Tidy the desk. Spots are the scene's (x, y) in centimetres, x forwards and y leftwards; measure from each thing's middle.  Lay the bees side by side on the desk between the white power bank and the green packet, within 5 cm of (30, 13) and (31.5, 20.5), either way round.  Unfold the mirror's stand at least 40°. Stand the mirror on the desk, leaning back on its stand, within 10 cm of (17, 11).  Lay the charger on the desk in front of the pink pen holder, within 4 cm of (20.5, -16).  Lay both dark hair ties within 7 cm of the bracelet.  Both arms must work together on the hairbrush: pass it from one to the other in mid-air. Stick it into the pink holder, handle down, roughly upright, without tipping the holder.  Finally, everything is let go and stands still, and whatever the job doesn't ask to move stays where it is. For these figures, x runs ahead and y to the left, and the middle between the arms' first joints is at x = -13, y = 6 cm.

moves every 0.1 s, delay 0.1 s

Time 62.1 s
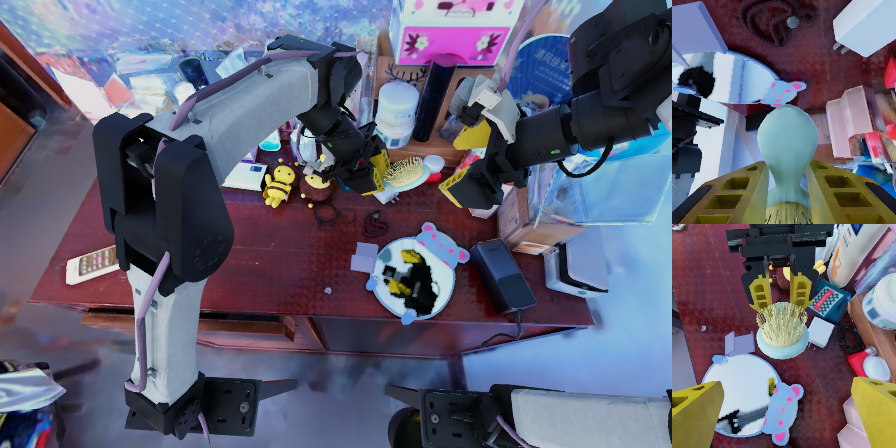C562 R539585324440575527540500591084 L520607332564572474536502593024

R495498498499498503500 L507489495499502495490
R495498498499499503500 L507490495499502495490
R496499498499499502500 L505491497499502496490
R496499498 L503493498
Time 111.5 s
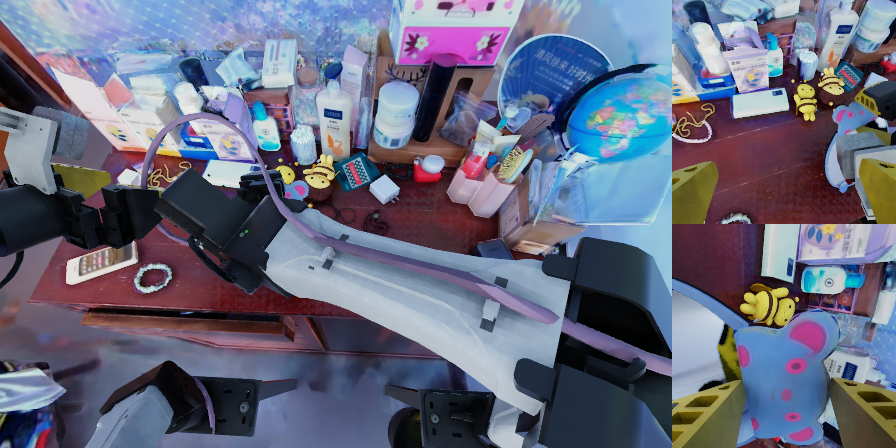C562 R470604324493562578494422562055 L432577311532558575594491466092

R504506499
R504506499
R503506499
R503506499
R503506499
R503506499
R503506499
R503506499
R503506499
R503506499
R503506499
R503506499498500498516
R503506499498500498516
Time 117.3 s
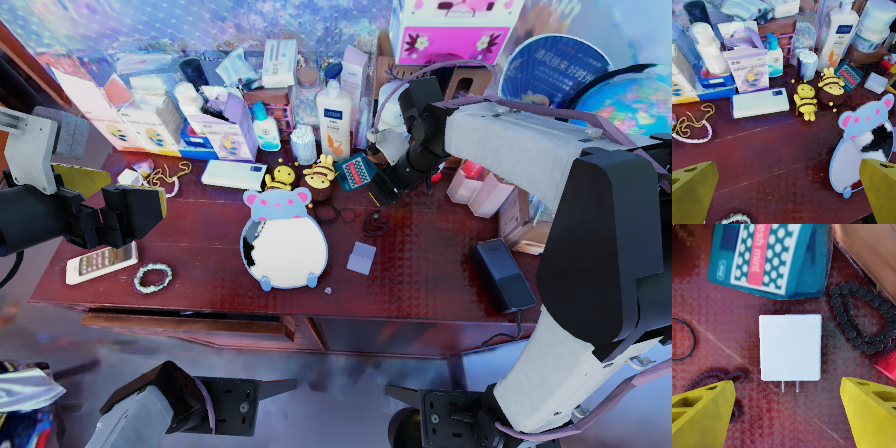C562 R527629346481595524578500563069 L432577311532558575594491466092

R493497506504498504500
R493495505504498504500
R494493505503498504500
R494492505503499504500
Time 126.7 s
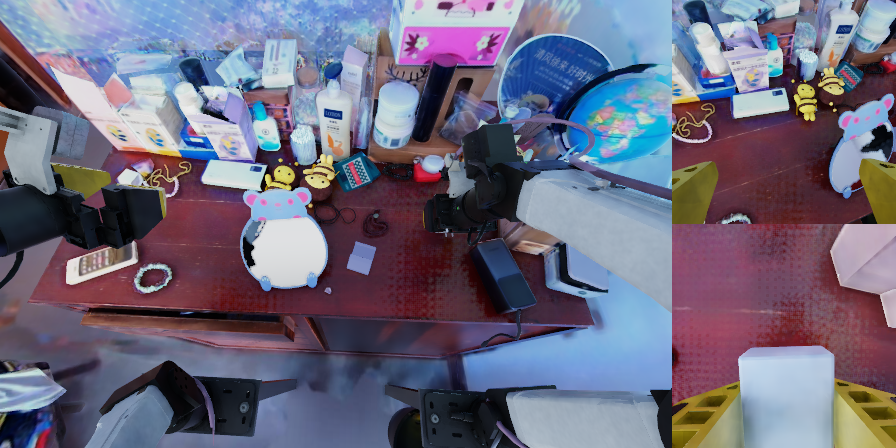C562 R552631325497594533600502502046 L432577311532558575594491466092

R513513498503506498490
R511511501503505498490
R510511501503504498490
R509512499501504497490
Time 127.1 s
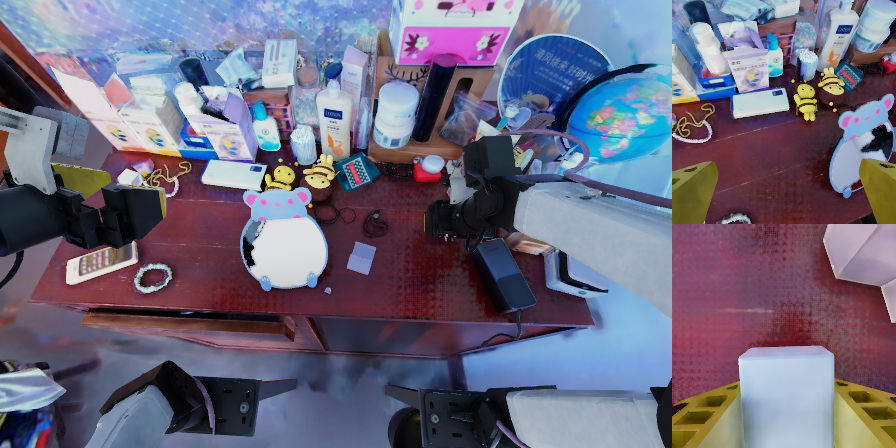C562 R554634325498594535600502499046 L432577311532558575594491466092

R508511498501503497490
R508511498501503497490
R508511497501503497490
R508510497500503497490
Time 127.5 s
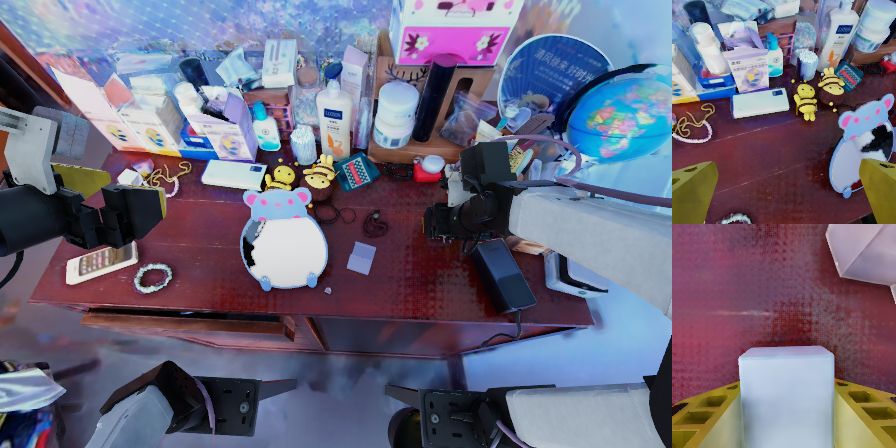C562 R554638326498594535600502499046 L432577311532558575594491466092

R508507497500503497490
R508504497500503498490
R508503496501503498490
R508503495500503497490
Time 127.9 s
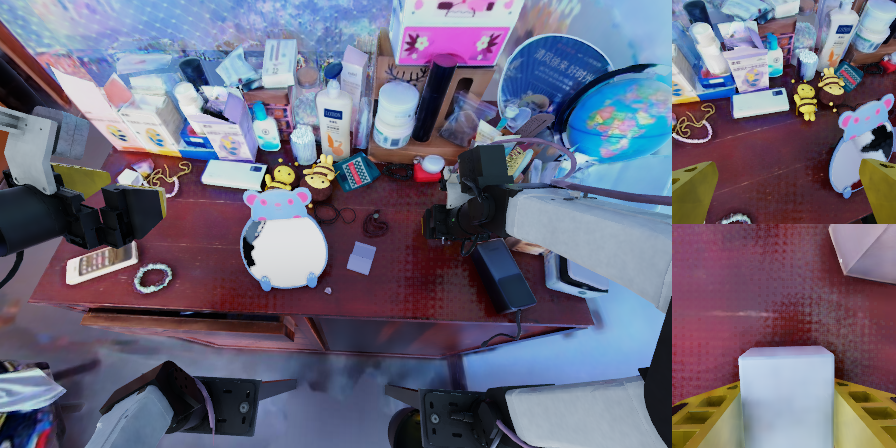C562 R554639326498594535600502499046 L432577311532558575594491466092

R508503495500503497490
R508502495500503497490
R508502495500503497490
R508502495500503497490
R508502495500503498490
R508502495500503498490
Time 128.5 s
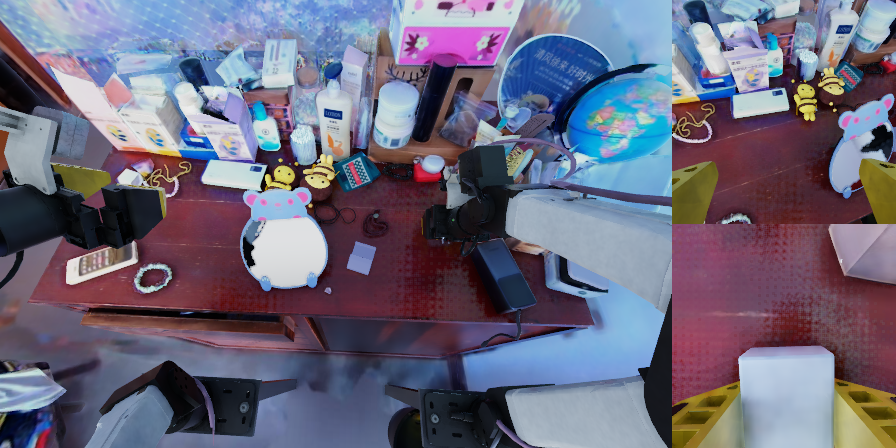C562 R554639326498593536600502499046 L432577311532558575594491466092

R507501496500503498490
R507500497500503498490
R507500497500503498490
R507500497500503498490
R506500497500503498490
R506500497500502498490
R506500497
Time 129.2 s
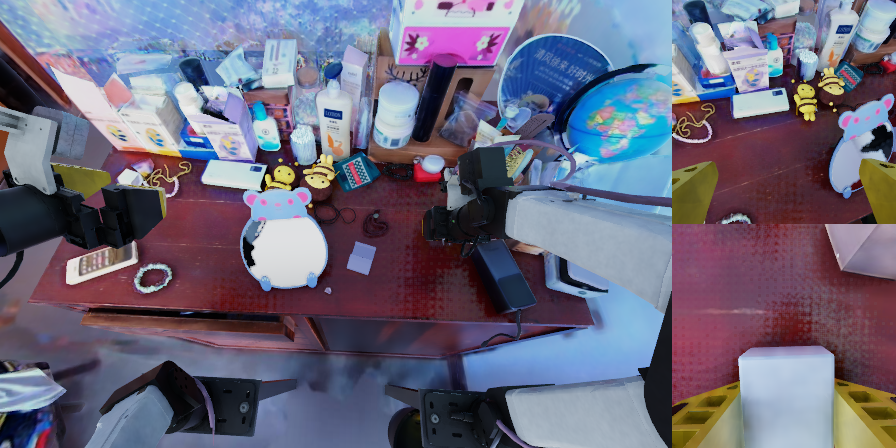C562 R554639326499594535600502498046 L432577311532558575594491466092

R506500497
R506500497
R506500497
R505500497
R504500497
R504500497
R504500497
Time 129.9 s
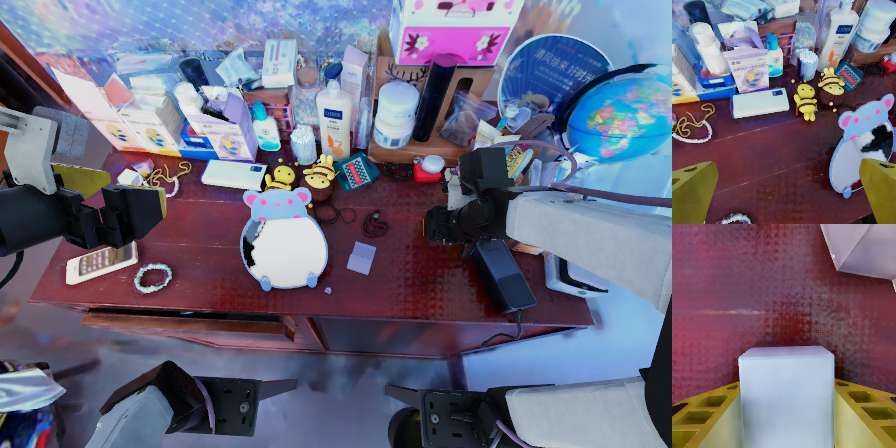C562 R555639326500593536600501497046 L432577311532558575594491466092

R504500497
R503500497
R503500497
R502500497
R502500497
R502500497500501499516
R502500497500501499516
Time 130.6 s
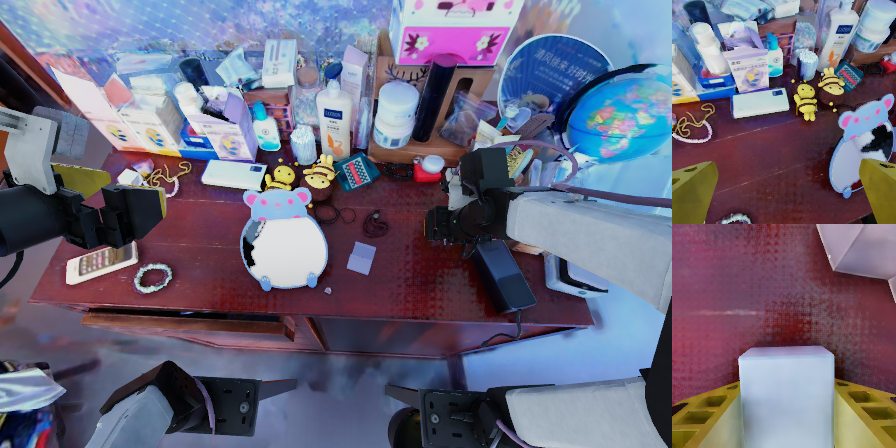C562 R555639326500593536600501497048 L432577311532558575594491466092

R502500497500501500513
R501500496
R501500496
R500500495
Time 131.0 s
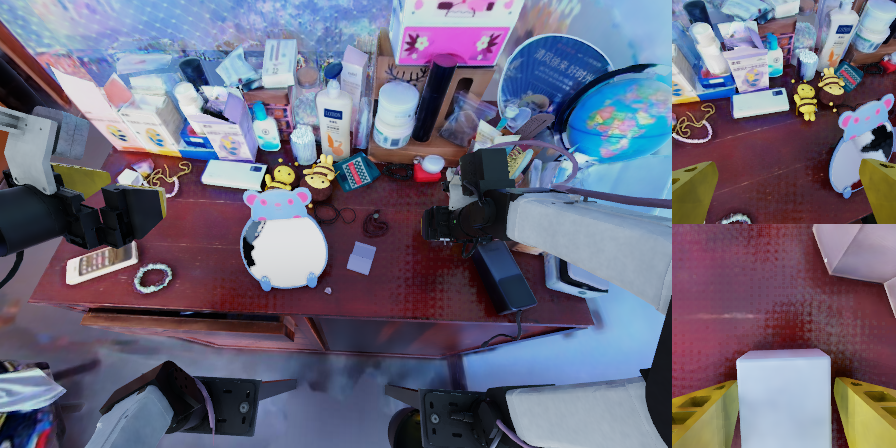C562 R556639326501593537600500497061 L432577311532558575594491466092

R500484494
R500469492
R496459493498499500500
R492456498498497499500
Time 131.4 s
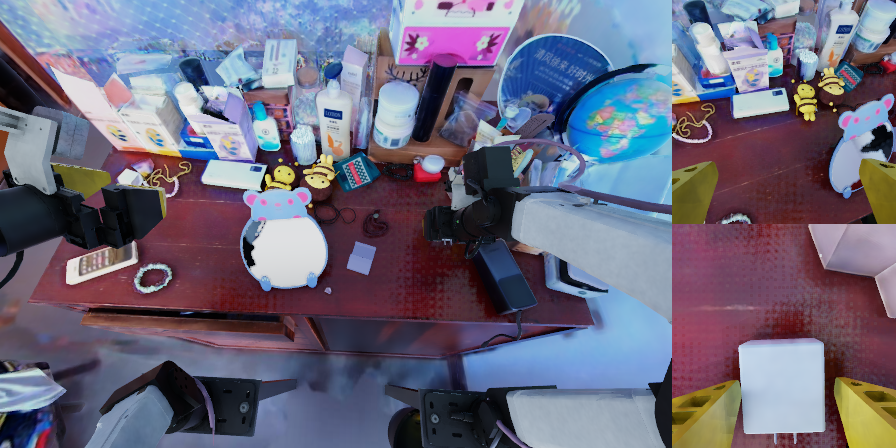C562 R556635324501593536600500496061 L432577311532558575594491466092

R483468500496489498500
R476482498493483497500
R469491497491477496500
R466496500491474495500
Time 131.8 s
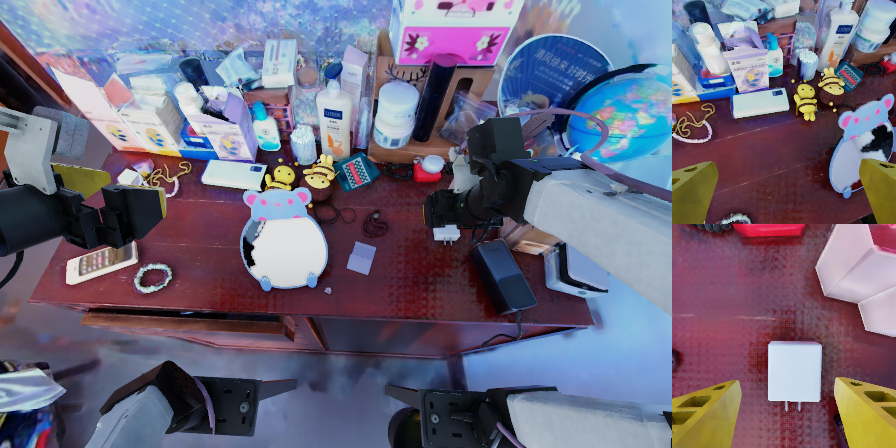C562 R552625326500593536600498504061 L432577311532558575594491466092

R465498501490473495500
R465499501491473495500
R465498501491473496500
R465497501491473496500
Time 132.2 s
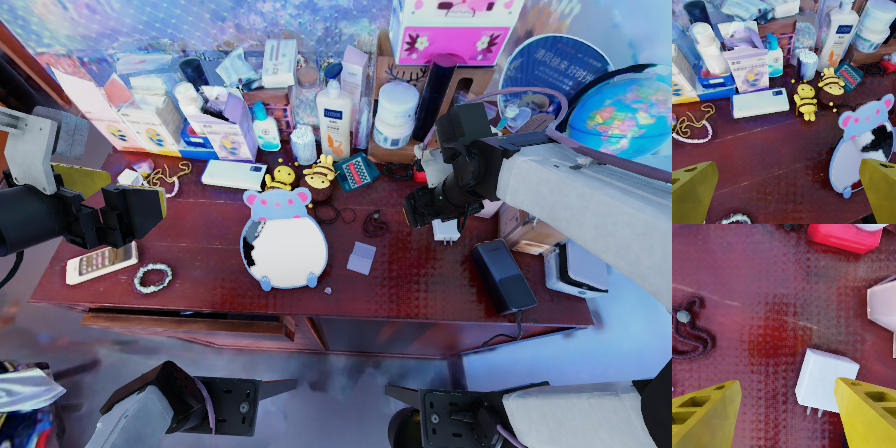C562 R543624328498596529596493529061 L432577311532558575594491466092

R465497501491472496500
R464498501491472496500
R464498499490472496500
R464499498490472496500
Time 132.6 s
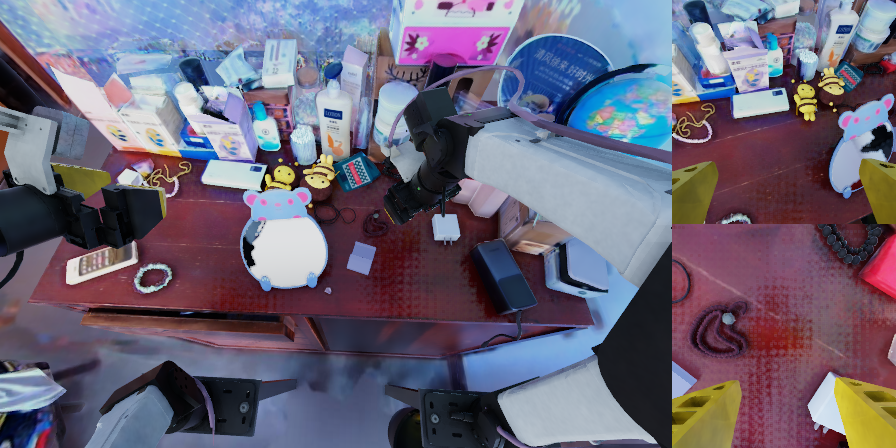C562 R533623331496597523585491552061 L432577311532558575594491466092

R465499497490472496500
R465499496490472496500
R466499496489472496500
R466499495489472495500
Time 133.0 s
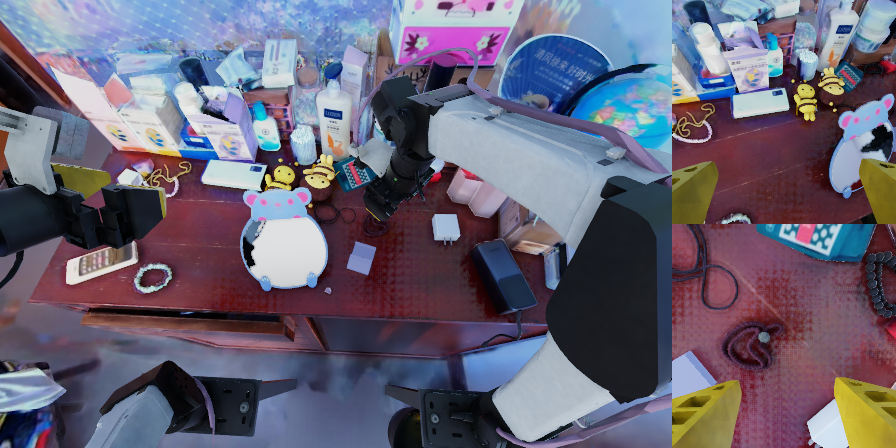C562 R523622334496598517568490572061 L432577311532558575594491466092

R466500494488472495500
R467500493488472495500
R468501492488472495500
R469501491488472494500
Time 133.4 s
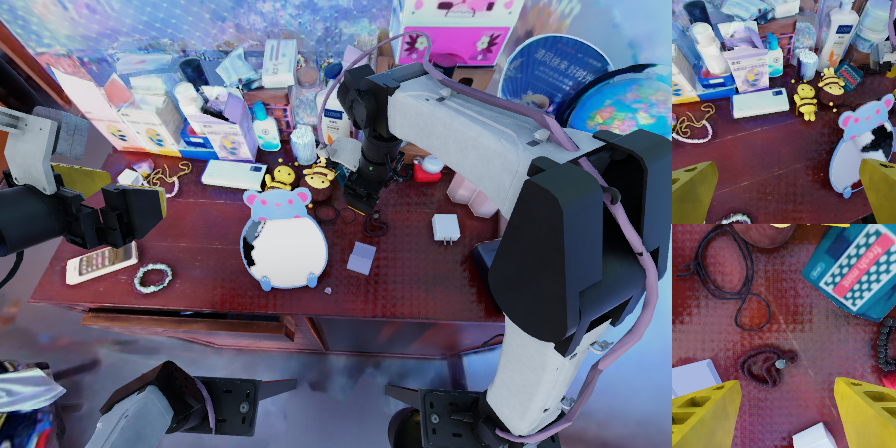C562 R513621337497599511547492588061 L432577311532558575594491466092

R474509489488476495500
R480515487489480495500
R490516485490486496500
R495516487492491497500
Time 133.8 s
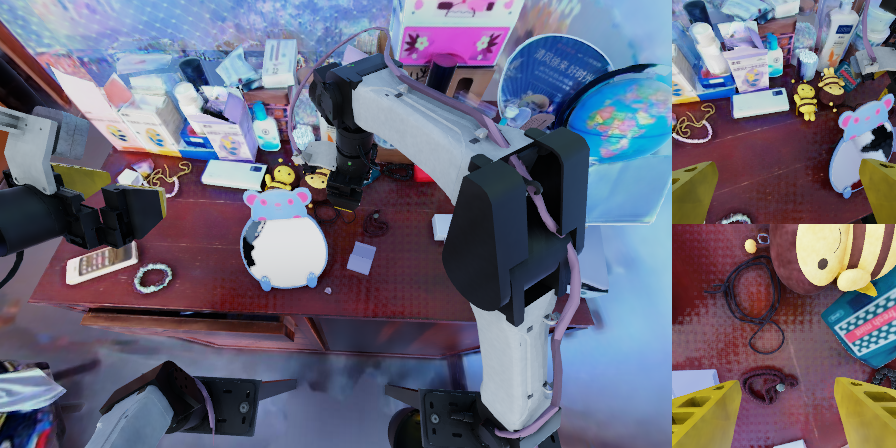C562 R505623338500600505528495596061 L432577311532558575594491466092

R495514490494494499500
R495515491495496500500
R495518491495497499500
R495519490495497499500
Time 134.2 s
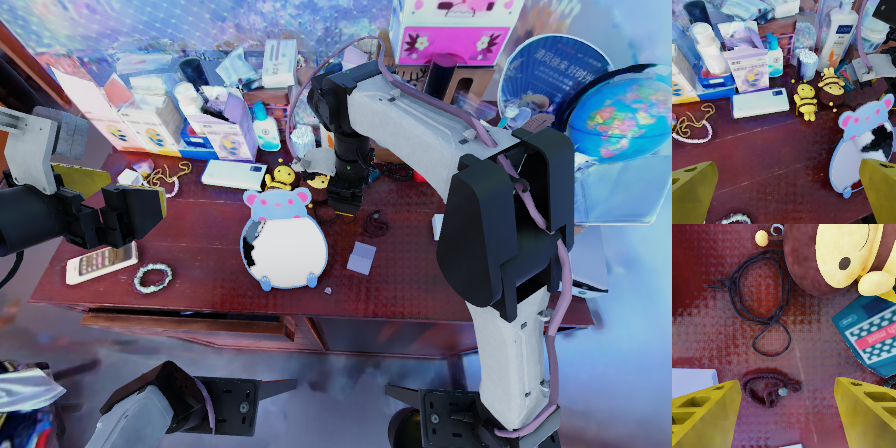C562 R505625338501600504524496597061 L432577311532558575594491466092

R495518491495497500500
R495519491495497500500
R495517492495497500500
R495514491495497500500
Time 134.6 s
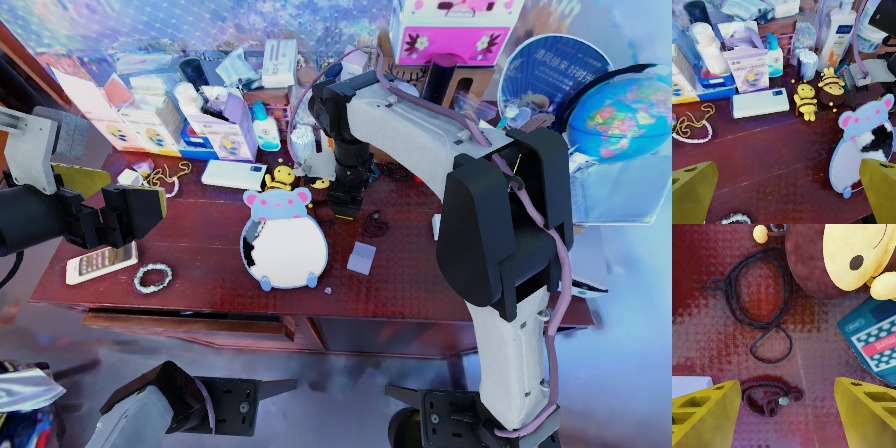C562 R505628338501600503524496597061 L432577311532558575594491466092

R495512491495497500500
R495511490495498499500
R495510490495498499500
R496510490494498499500
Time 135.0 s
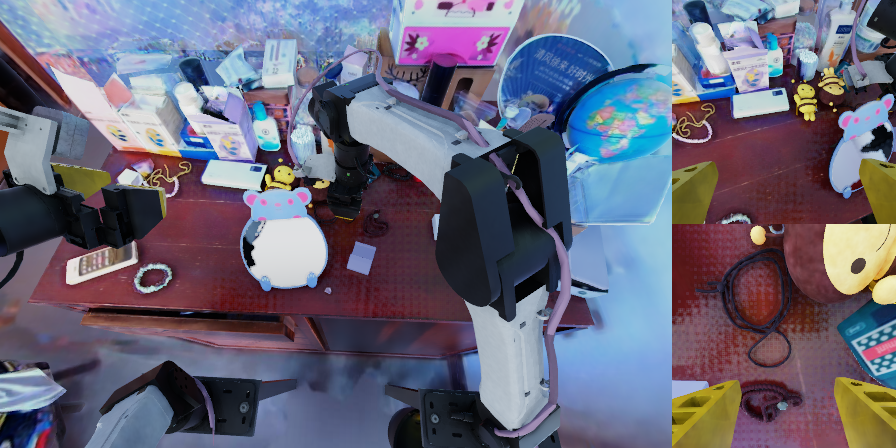C562 R505629338501600504523496597061 L432577311532558575594491466092

R496510490494498499500
R496510490494498499500
R496508490495498499500
R496507490495498500500
R496506491495498500500
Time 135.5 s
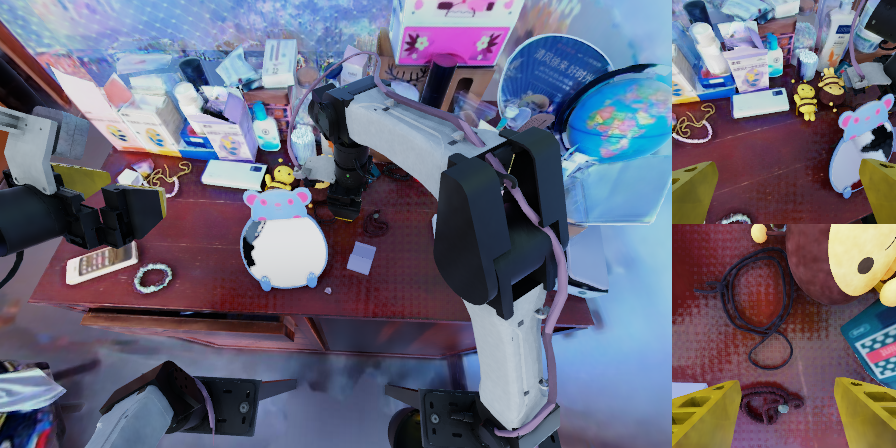C562 R504630338501600503523497597061 L432577311532558575594491466092

R497505491496498500500
R496505491496498500500
R496505491496498500500
R497505491496498500500
R497505492496498500500
R497505492496498500500
R497505492496498500500
R497505492496498500500
R497505491496498500500
R497505492496498500500
R498504493496499500500
R499503494497499500500
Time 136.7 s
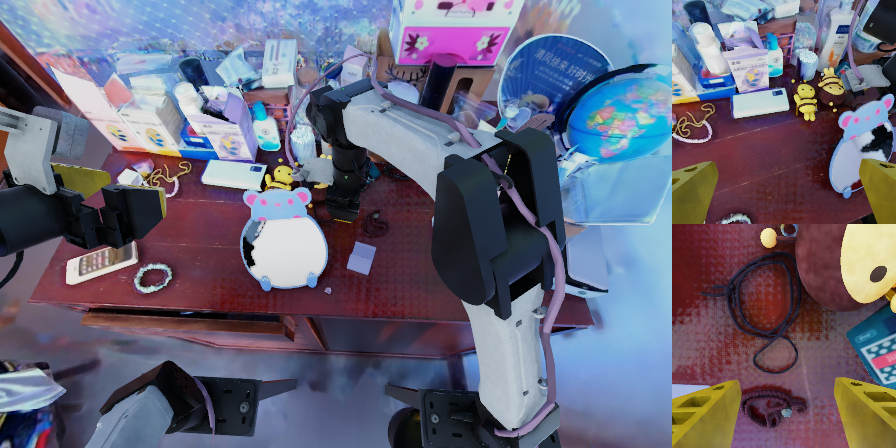C562 R504631337501600502522498598061 L432577311532558575594491466092

R500502495
R500501496
R500501496
R499510494
R499516493
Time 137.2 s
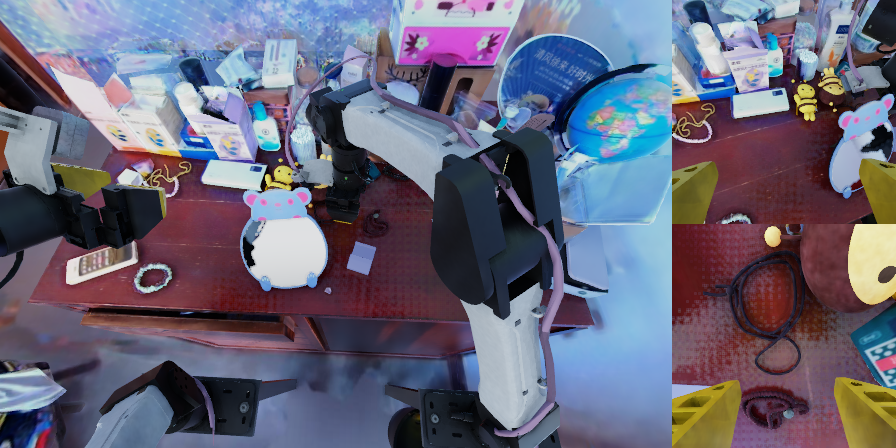C562 R504631337501600501521499598061 L432577311532558575594491466092

R499519493
R497516496
R496513499
R495511500
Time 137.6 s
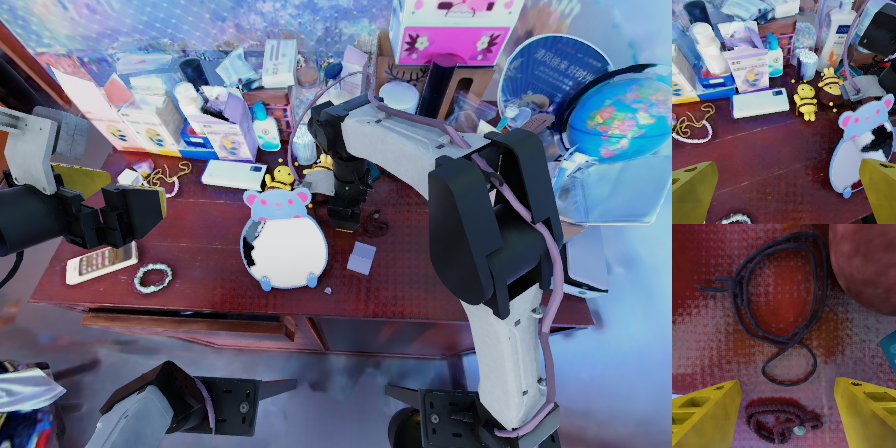C562 R504637334502600499521501598061 L432577311532558575594491466092

R496508500
R496508500
R497509499
R497510499
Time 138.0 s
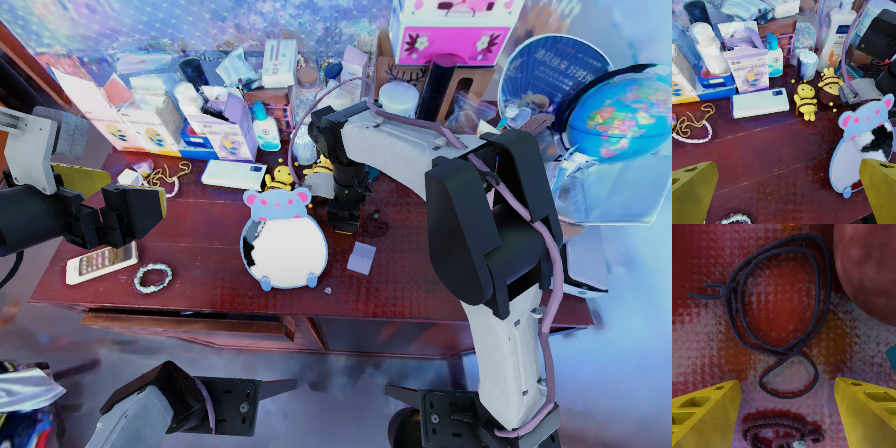C562 R504639335501600500521500598061 L432577311532558575594491466092

R497511499
R498509499
R498508498
R499508497498500500495
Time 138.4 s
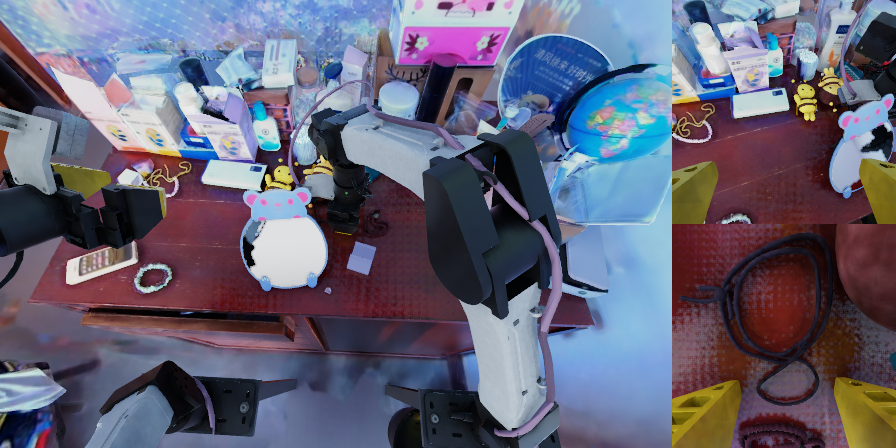C562 R504640335501600500521499598061 L432577311532558575594491466092

R499508496498500500495
R499508497498500500494
R499508497499500499494
R499508498499500499494
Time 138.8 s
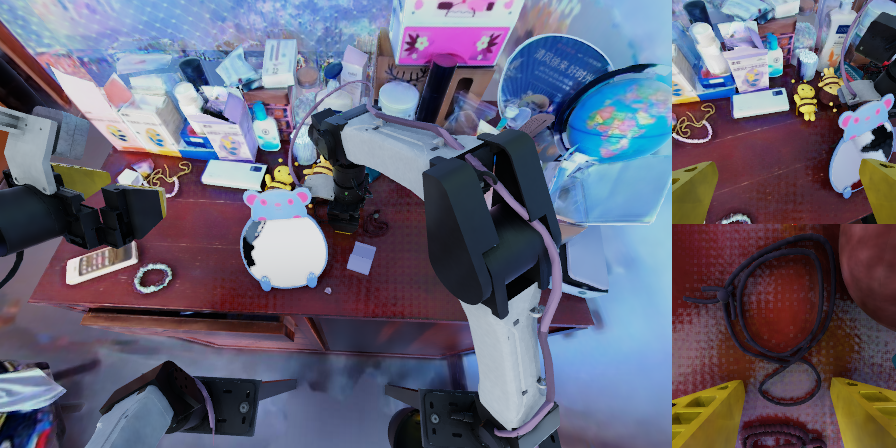C562 R504640334501600500521500598055 L432577311532558575594491466092

R500508498499500499494
R500508498499500499494
R500508498499500499494
R500508498499500499494
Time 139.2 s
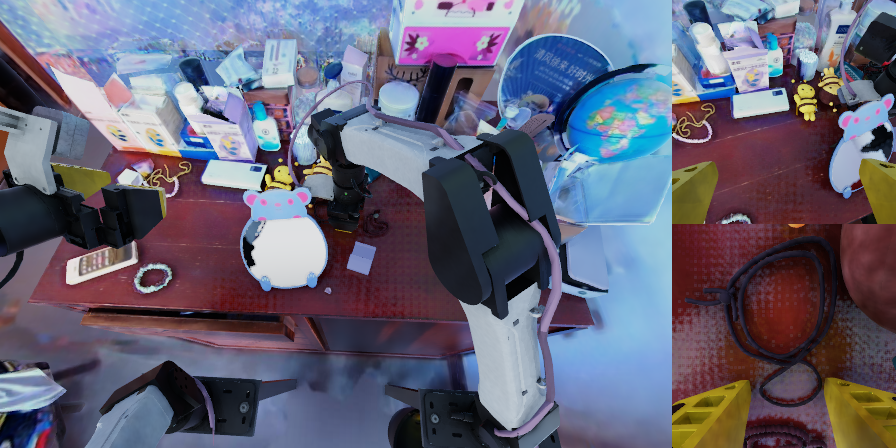C562 R504640334501600500521500598047 L432577311532558575594491466092

R500508498499500499494
R500507498499501499494
R501508498499501499494
R501507498499501499494
